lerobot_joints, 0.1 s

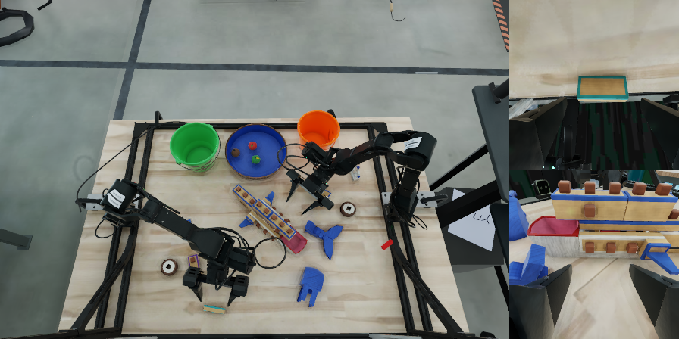R joints -30 106 36 6 -62 -62, 27 -121 46, -64 64 -42, 70 72 3, 63. L joints -22 116 70 -31 43 -108, -265 142 47, -70 12 -70, -18 -98 1, 79. Camera -297 9 1021, 43 1 -90, -1 -100 -2
{"right_j1.pos": -30.4, "right_j2.pos": 106.4, "right_j3.pos": 36.3, "right_j4.pos": 6.5, "right_j5.pos": -61.9, "right_j6.pos": -61.8, "right_grip.pos": 78, "left_j1.pos": -22.3, "left_j2.pos": 116.4, "left_j3.pos": 70.2, "left_j4.pos": -30.7, "left_j5.pos": 43.3, "left_j6.pos": -107.7, "left_grip.pos": 99}

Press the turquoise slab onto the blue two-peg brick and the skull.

{"right_j1.pos": -30.4, "right_j2.pos": 106.4, "right_j3.pos": 36.3, "right_j4.pos": 6.5, "right_j5.pos": -61.9, "right_j6.pos": -61.8, "right_grip.pos": 78, "left_j1.pos": -23.1, "left_j2.pos": 117.3, "left_j3.pos": 70.0, "left_j4.pos": -28.9, "left_j5.pos": 43.0, "left_j6.pos": -108.6, "left_grip.pos": 100}
